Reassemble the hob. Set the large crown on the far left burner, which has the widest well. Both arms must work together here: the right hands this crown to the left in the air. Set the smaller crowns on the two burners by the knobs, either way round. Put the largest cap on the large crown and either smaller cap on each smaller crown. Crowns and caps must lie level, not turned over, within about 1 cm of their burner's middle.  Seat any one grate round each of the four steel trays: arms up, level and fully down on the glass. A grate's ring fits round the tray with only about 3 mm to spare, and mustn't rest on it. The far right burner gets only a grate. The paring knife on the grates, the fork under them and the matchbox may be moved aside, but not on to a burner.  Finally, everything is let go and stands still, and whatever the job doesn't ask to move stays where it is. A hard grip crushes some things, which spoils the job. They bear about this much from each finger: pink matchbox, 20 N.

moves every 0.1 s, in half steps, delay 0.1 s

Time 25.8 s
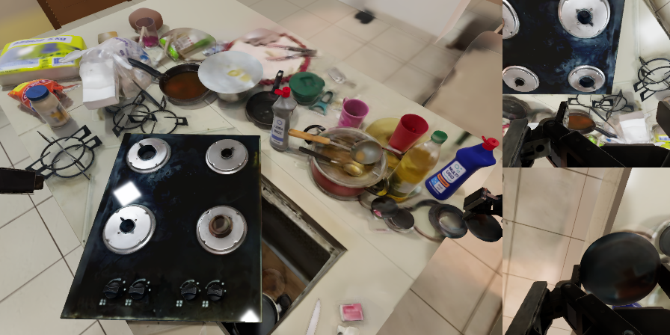C557 R641657306499600500413499549079e595526218 L411595301504588547400503503088e419552151

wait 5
R486500518500494498490e495502511
R439498560499478496490e486504530
R362494615499454494490e469506554
R267492663499430490490e448512581
R312500633497444492490e455512576
R245512634495432493490e437520593
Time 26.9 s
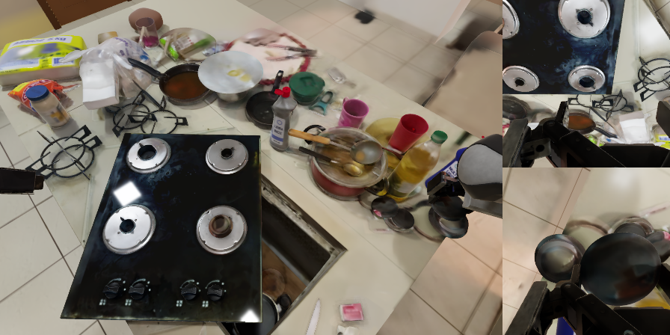C557 R612654323503600502403503524079e589527222 L411595301504588547400503503088e419552151

R168522613495416495490e416528600
R229520585496432497490e428524580
R308518557496452499490e443520560
R248522531496442501490e423526558
R162524489494424503490e402534551
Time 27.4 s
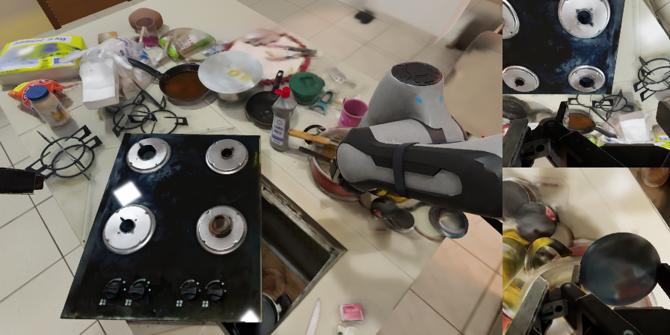C557 R564656336506600503401506485079e578529232 L411595301504588547400503503088e419552151

R207520483495434505490e415528541
R296522482493458505490e438524534
R278528450491454505490e427530532
R241530412489444507490e418534525
R276526420489452507490e430530519
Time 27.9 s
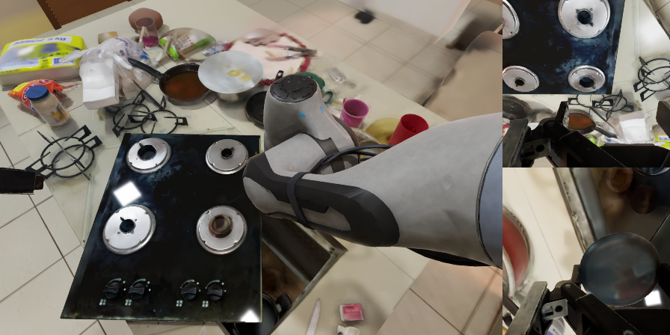C557 R514657327504600504414506449079e565533235 L411595301504588547400503503088e419552151

R273528398489452507490e425530514
R341526422489466507490e443526513
R404522456491480507490e462520515
R454516486491490505490
R482514504491496505490
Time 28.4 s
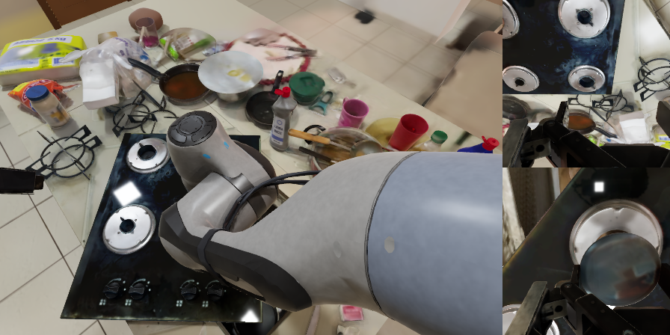C557 R484659311502600503428504431079e557535235 L411595301504588547400503503088e419552151

R491512509491498505490
R491512507491498505490
R491512505491498505490
R493512505492498503490
R493510505
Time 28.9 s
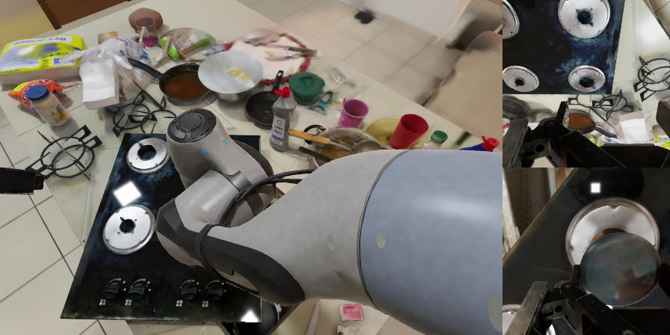C557 R484660312500600501428501431079e556536236 L411595301504588547400503503088e419552151

R494506503
R496502499
R498498496
R501496496
R501496496
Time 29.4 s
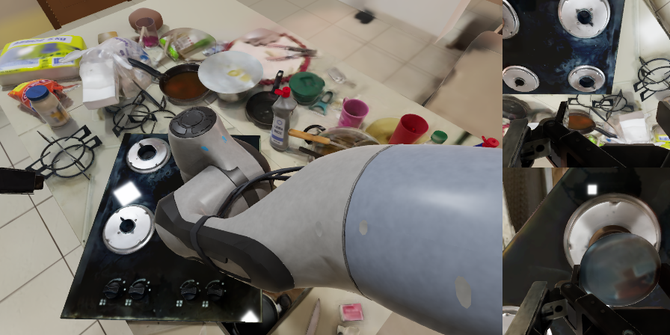C557 R482661312500600499428500430079e555537238 L411595301504588547400503503088e419552151

R501496496
R501496496
R501496496
R501496496
R501496496
R501496496
R502496498
R504496498
R504496498
R504498498
hold
R504502498
R504502498
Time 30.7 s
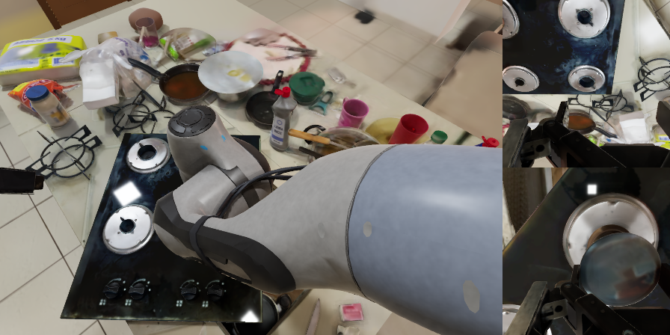C557 R482660312500600499428500430079e555537237 L411595301504588547400503503088e419552151

R504502498
hold
hold
hold
R500524500
R500548502
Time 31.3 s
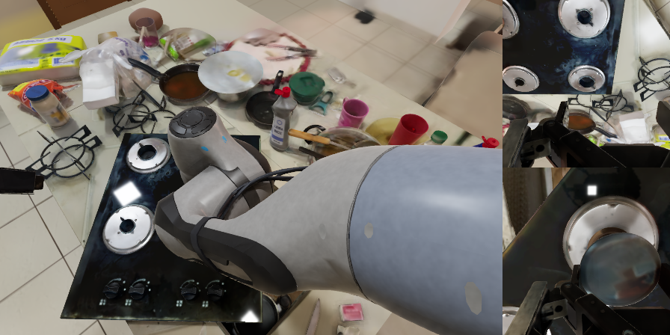C557 R483661312500600499428500430079e555537237 L411595301504588547400503503088e419552151

R498564502
R495574507
R491568509
R488558514
R488540514
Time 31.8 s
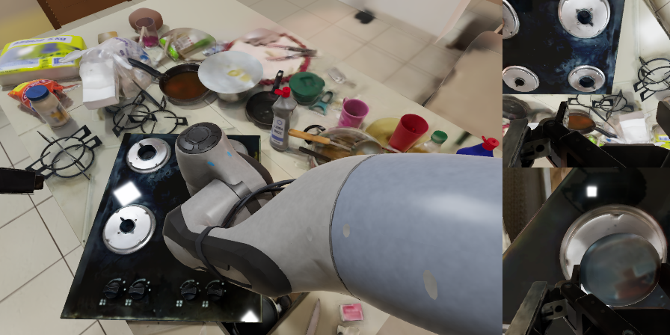C557 R484670310501600499428500430079e553538239 L411595301504588547400503503088e419552151

R488526514
R488516514
R488512514
R488512514
R487514512
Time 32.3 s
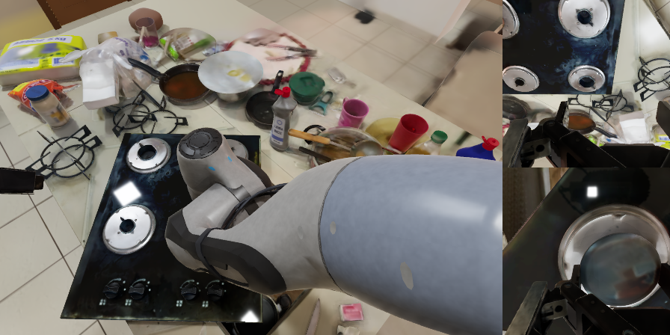C557 R484671311500600499428500430079e552540240 L411595301504588547400503503088e419552151

R489512511500500502514
R491508509500500500509
R493504507500500500509
R497500504
hold
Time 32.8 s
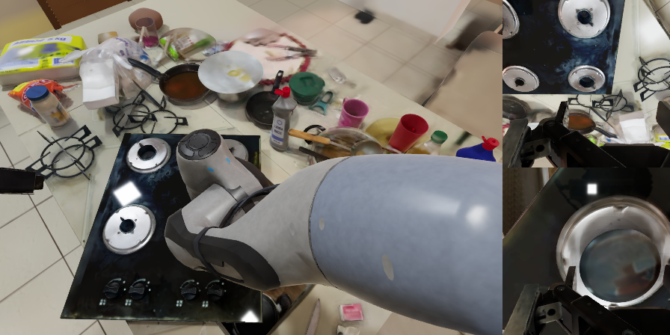C557 R482673312500600500428500430088e551541241 L411595301504588547400503503088e419552151

hold
R504500498
R504500498
R504500498
R504500498
R504500498
R504482498
R504462498
R511432489
R520406479
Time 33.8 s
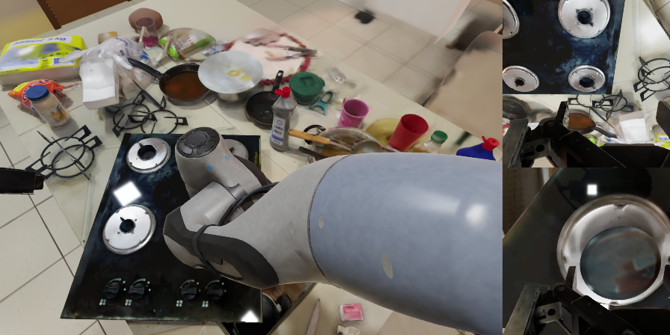C557 R483671312500600499428500430088e552540240 L411595301504588547400503503088e419552151

R534406463
R544416452
R541446456
R534472463
R525488473
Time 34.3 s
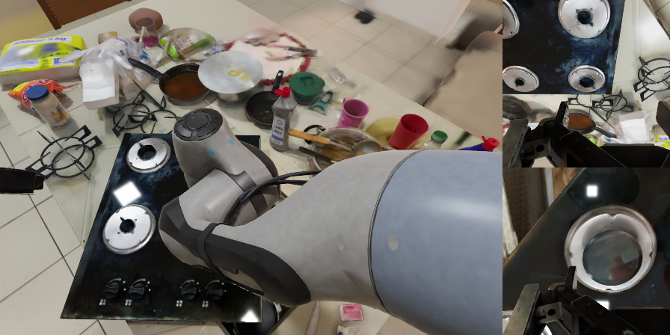C557 R486658309500600499428500430088e558535235 L411595301504588547400503503088e419552151

R518496482
R512496486
R509492489
R505490493
R501492496
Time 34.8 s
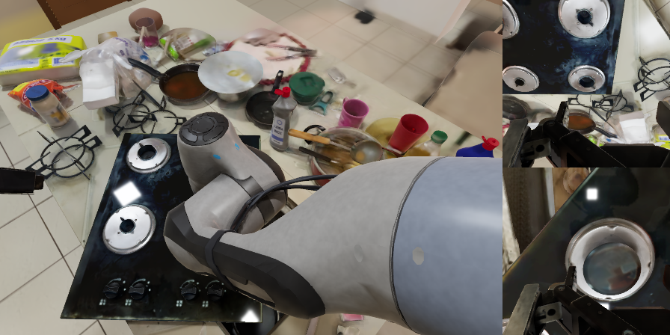C557 R488658306501600499428500430088e559533233 L411595301504588547400503503088e419552151

R500496500
hold
R496502502
R496504502
R496504502
